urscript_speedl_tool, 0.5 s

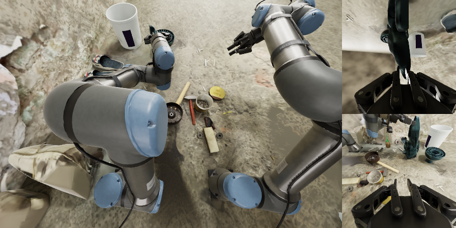R 333 504 605, -75 66 -5, -7 0 100, 33. L -87 451 669, -21 31 93, -97 3 -23, 18. Camera 769, 0 92 40, 100 0 0

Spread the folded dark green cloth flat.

speedl(in_tool([0.000, 0.000, 0.000, 0.00, 0.00, 0.00]), a=5) # right
rq_move(158) # right
speedl(in_tool([0.025, -0.057, 0.009, 0.01, 0.01, -0.02]), a=5) # left
rq_move(255) # left
